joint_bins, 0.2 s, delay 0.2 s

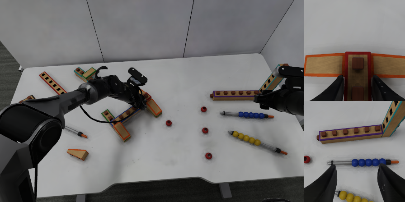R joints -10 67 -45 1 33 -3, 307 -359 208, 64 -9 -77, -15 -99 -1, 46. L joints -23 120 -79 -29 27 48, 420 38 67, 32 -42 -85, -79 -61 0, 30. Camera -3 8 704, 54 -2 -84, -5 -100 -1

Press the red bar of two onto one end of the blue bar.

128 128 128 128 128 128 118 128 129 128 129 129 127 0
